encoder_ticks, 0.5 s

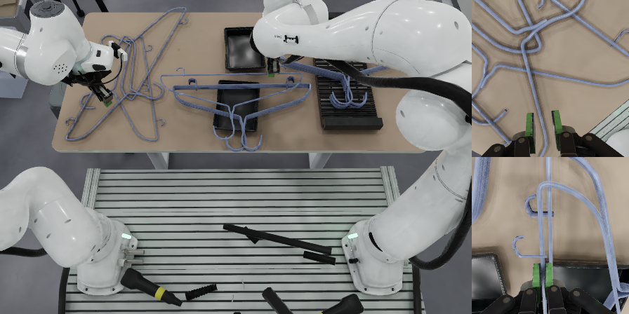R joints 33 8 0 -115 1 123 122, 490 -99 99, -1 1 -100, -100 -2 1, 4. L joints -47 -31 47 -150 28 124 21, 396 418 84, -1 -1 -100, -68 -74 1, 20. Camera -192 7 945, 42 0 -91, 0 -100 0
2422,2140,2044,736,2061,3449,3435,4,1509,1697,2583,342,2370,3460,2292,20

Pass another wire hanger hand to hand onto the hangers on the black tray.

2417,2120,2039,697,2061,3469,3422,0,1534,1700,2585,325,2379,3479,2240,20
